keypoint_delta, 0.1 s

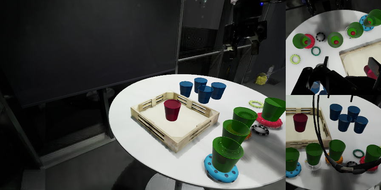R 336 136 482, 9 97 -24, -95 1 -30, 87. Camera 448, -2 49 87, 100 4 0

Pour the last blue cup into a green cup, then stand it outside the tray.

R494496500502500497493497497
